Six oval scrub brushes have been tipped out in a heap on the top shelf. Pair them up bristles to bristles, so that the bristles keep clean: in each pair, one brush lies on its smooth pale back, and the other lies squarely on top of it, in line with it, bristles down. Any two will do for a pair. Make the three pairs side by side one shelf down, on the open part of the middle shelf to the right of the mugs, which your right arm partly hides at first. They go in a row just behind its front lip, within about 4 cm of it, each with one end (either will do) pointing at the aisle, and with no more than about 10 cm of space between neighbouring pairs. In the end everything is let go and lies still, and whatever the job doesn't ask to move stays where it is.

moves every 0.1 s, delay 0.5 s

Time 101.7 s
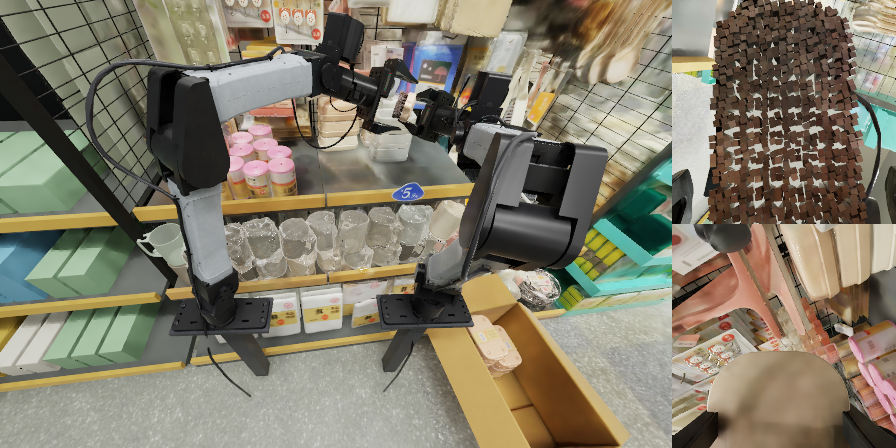C546 R543559407438510578473591467052 L541554395592533520525409533096

R539509488501501496490 L452490491501499504500
R546513486501503494490 L441489490503498506500
R551515489503508486490 L434492489507496511500
R552514493505510479490 L432496489510494516500
R551515497506510472490 L432503491513495521500
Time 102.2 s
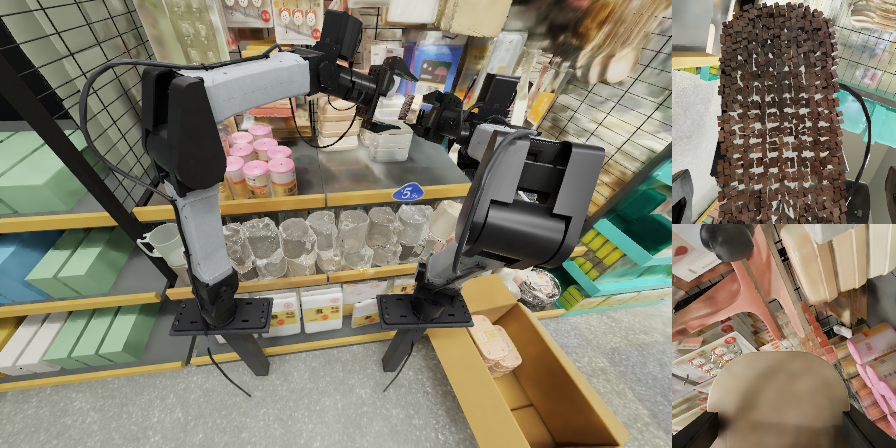C546 R550560406439510579473591468052 L538552393593532519525409533096

R553518501505509467490 L433507496515495525500
R555523503502507464490 L433507500517496527500
R558525504500505462490 L433504501519498529500
R558527504498501460490 L432504501518501530500
R558528503496497460490 L432506501517502532500
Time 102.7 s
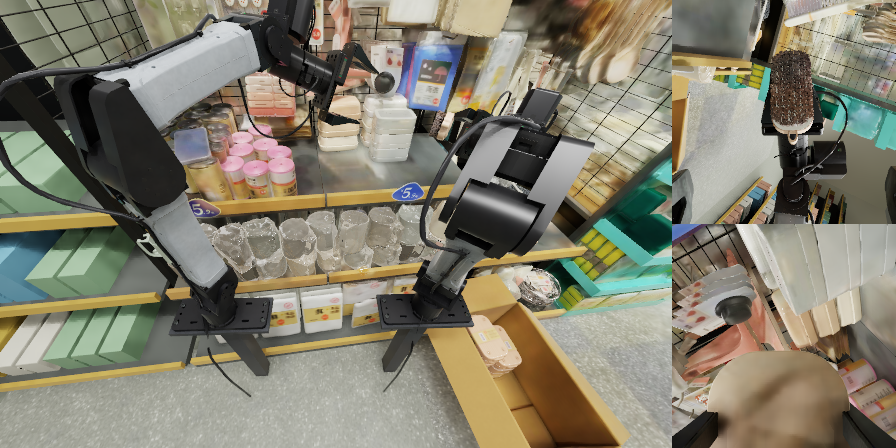C546 R572569401452520585477591466052 L511549386585547525537414534096

R557529503495492460490 L431510502516504532500
R557529503494488461490 L430512501515505533500
R554530502493484462490 L428512500514506533500
R553531500493481464490 L427512499512507534500
R550533498494478465490 L426514497510508534500
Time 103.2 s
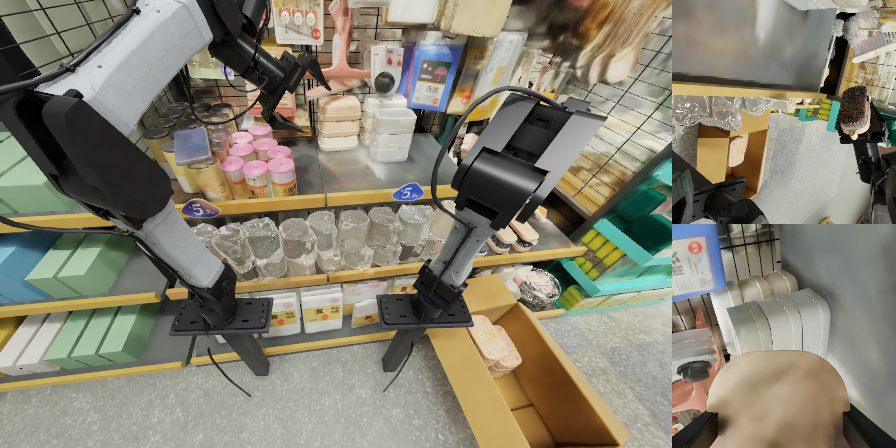C546 R594581401468541585508591459052 L484553382563570534565428526096

R547535497494476467490 L426517496508508535500
R542537496495473469490 L430520495505508534500
R539538495496472470490 L433522493501508532500
R534540492498471470490 L443520495499507528500
R529542489498471471490 L451518496498507524500
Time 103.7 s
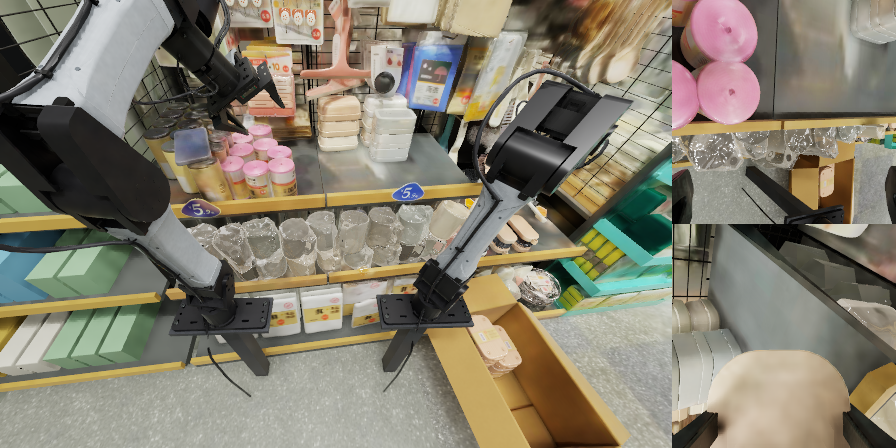C546 R615595401473562574547575454052 L457557381536583543588454515096

R521544487499471472490 L465514497498505518500
R516547485500472473490 L473511497497504514500
R512554484500473474490 L483508498497502509500
R504566480498475477490 L488507498497501506500
R500574480496478482490 L491507499497500504500
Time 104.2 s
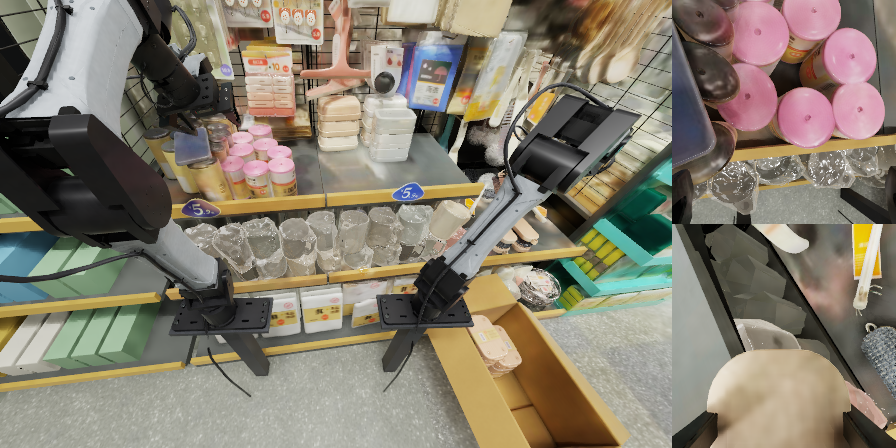C546 R629610398474575561581552472052 L434562379510587548599486506096

R496576481496482487490 L492507499497499503500
R495566485496487492490 L492507499497498502500
R493557488496491496490 L492507499497498502500
R493541491497495498490 L492507499497498502500
R493530493497497500490 L492507499497498502500
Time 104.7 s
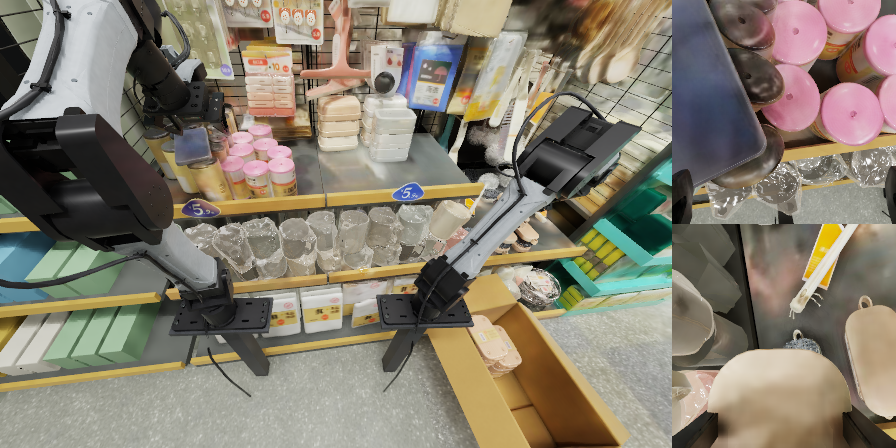C546 R636630394483581557598519502051 L429563378503588548600496501096

R492519493497499502490 L493507499497498501500
R493514494497500502490 L493507499497498501500
R493511495498500502490 L495506500498498501500
R493511494498500502490 L495506500
R493511494498500503490 L495505500
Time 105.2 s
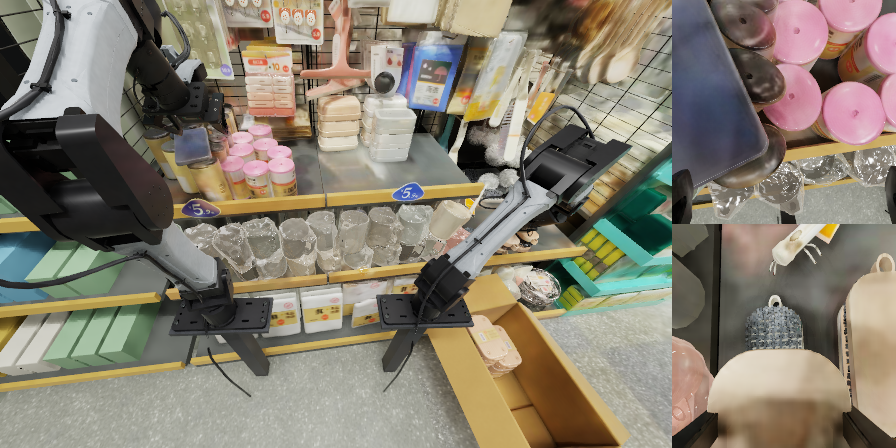C546 R637648392485583554599510513051 L429563378503588548600496501096

R493511494497500503490 L496504499
R493511495498501503490 L496504499
R493511495498501503490 L496504499
R493510495498501503490 L496504499
R492510495498501503490 L496504499
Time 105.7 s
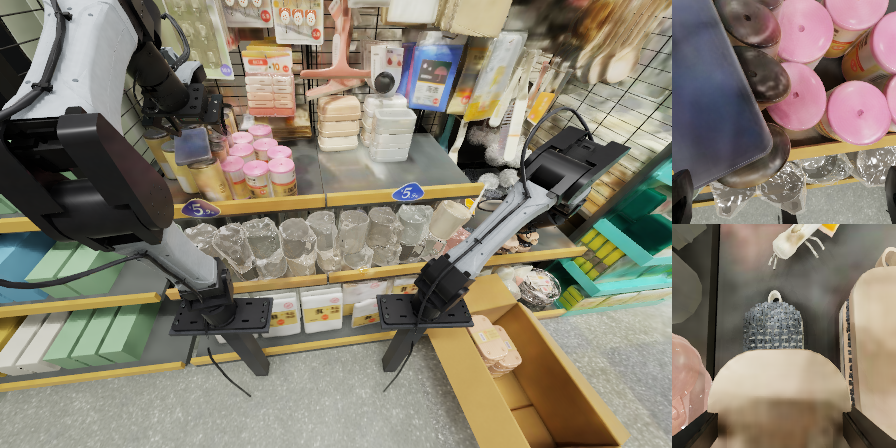C546 R637649392485583554599509514051 L428563378502588547600496502096

R493510495498501503490 L496504499
R493510495498501503490 L496503500
R492510495498501503490 L497501500
R492510495498500503490
R492510495498501503490
R492510495498501503490
R489512501497501502490
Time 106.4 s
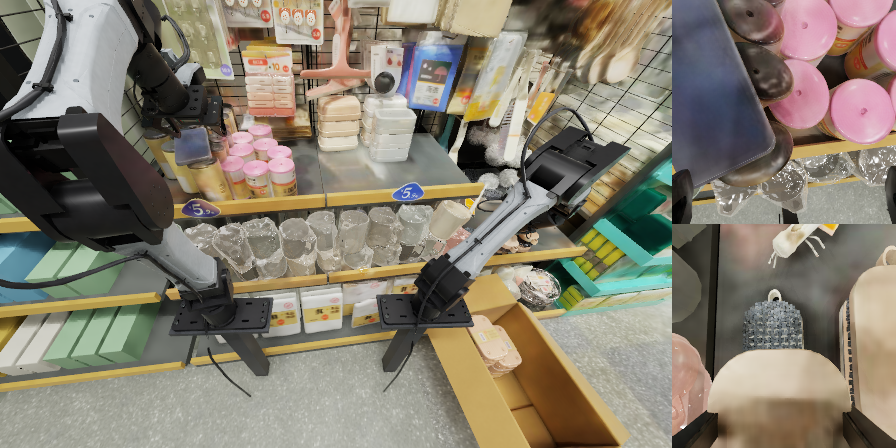C546 R637649391485583553599509514051 L428564378501589546600497503096

R486513508497501502490
R481516520497501502490
R474519531496501502490
R471528532496501503490
R474534527496503503490
R482538512496504504490
R485540500495504505490
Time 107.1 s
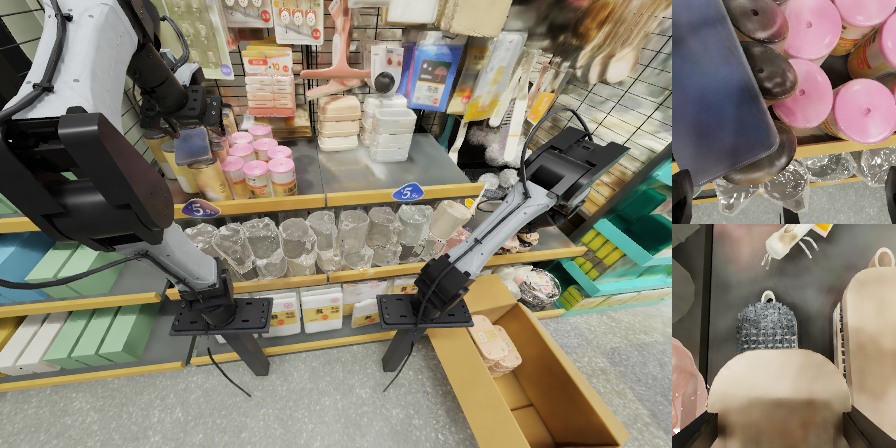C546 R638650394488583554599506514051 L427564378501589546600497503096

R487534495495503505490
R487527494495502504490
R488518496496501503490
R488513497497501503490
R491509499498501502490
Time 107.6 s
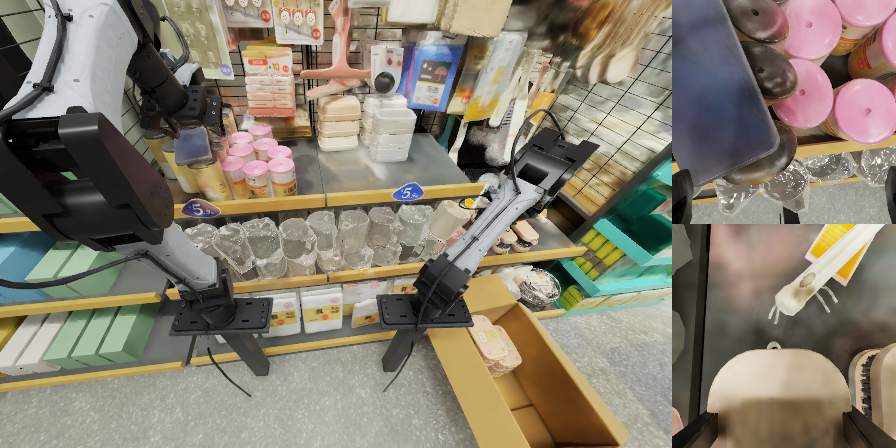C546 R633658405489583555599504514051 L427564378501589546600497503096

R494507502
R493507501
R493507501
R493507501
R493507501
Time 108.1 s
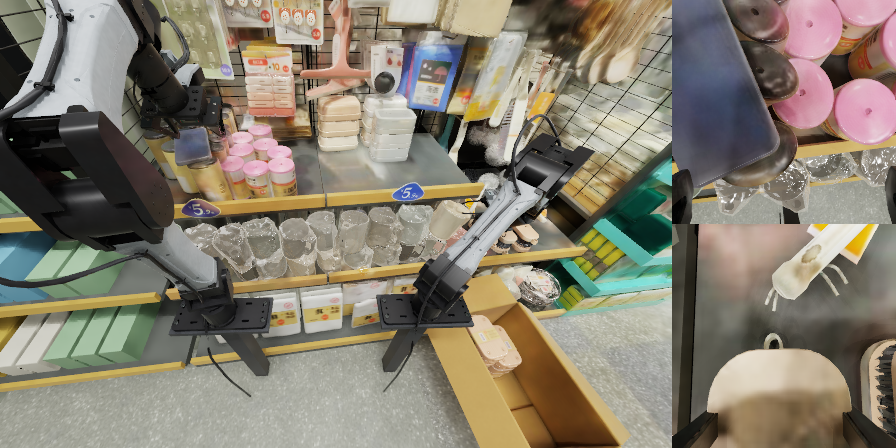C546 R633662405489583554599504513051 L427564378501589546600497503096

R493507501
R493507501
R493507501
R494506501
R495503501
R497501501
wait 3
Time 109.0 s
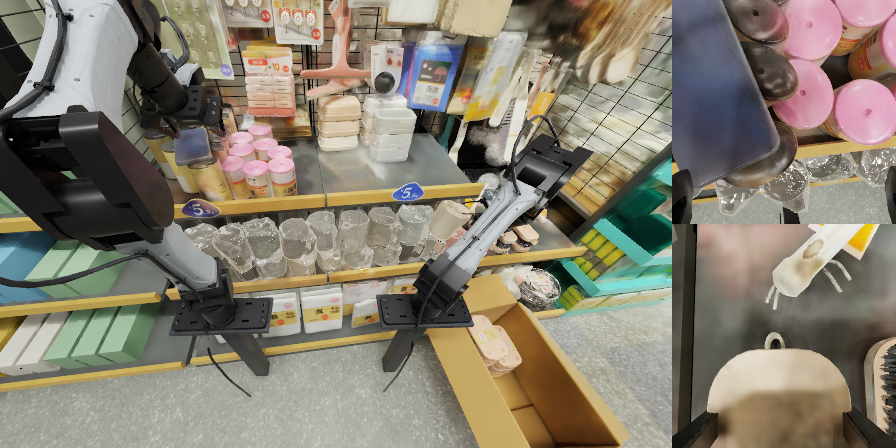C546 R632663405488584553599506512052 L427564378501589546600497503096

hold
R499500500500499499523
R499500500500500499523
R499500499500500500519
R500500499
hold
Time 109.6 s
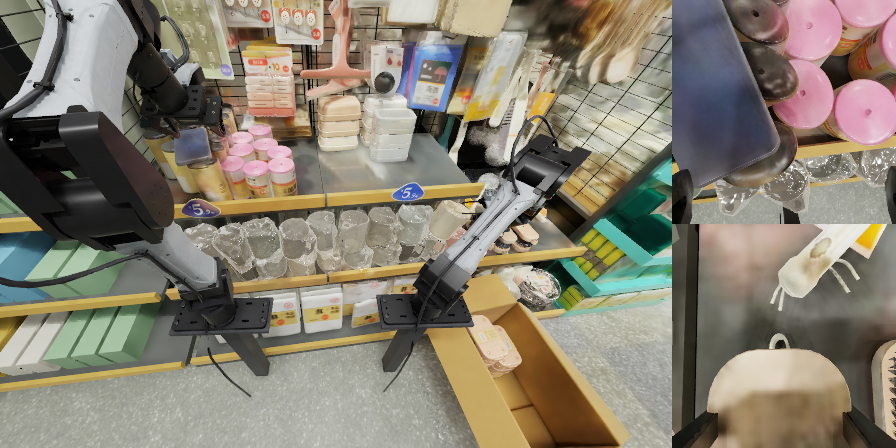C546 R631663405488584553599507512052 L427564378501589546600497503096

hold
R504486501502500497500
R508471503504500495500
R508460499503500496500
R508450495503500496500
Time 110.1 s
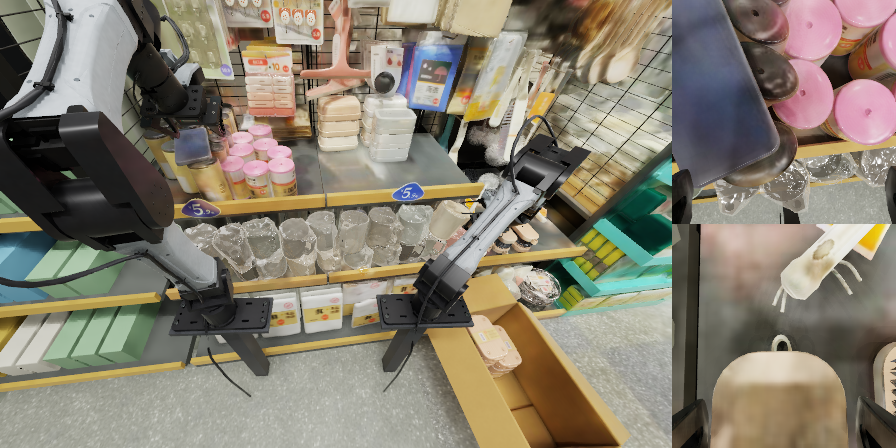C546 R631663405488584553599506512073 L427564378501589546600497503096

R511439491504500495500
R512433488504499494500
R515429483504500494500
R519427483505500494500
R524426486506499493500
R527425488507499492500
R525438490506499493500
R522449492505498495500
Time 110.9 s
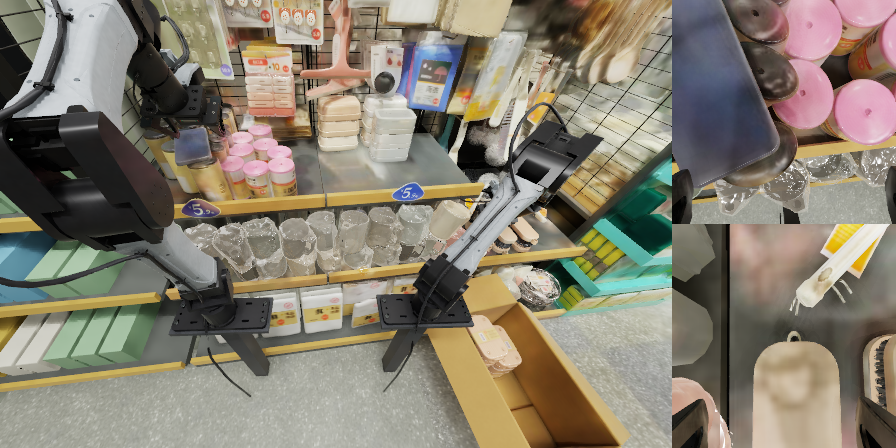C546 R630647401486585550599509512073 L427564378501589546600497503096

R517466495504498497500
R514479497504498498500
R509489497504499499500
R506495497503499499500
R505497498
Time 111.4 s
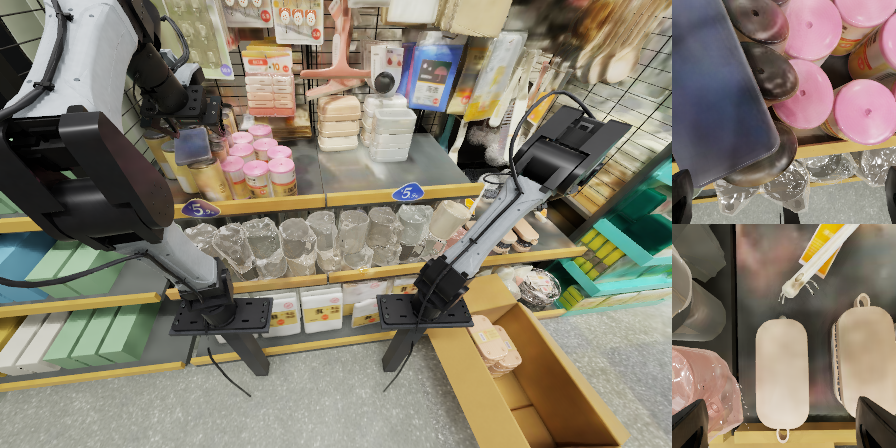C546 R636627395487586549599509511073 L427564378501589546600497503096

R505497498
R505497498
R505497498
R505497498
R504497498
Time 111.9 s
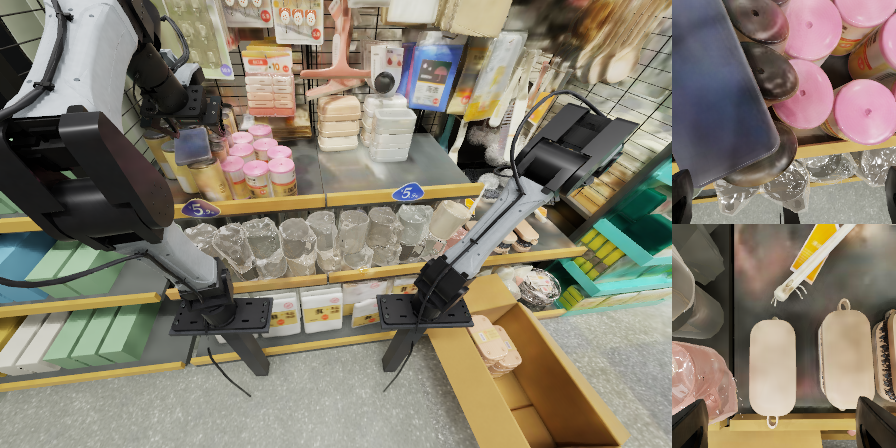C546 R638622395488586550599507512073 L427564378501589546600497503096

R503498499
R501498501
R501499501
hold
hold
hold
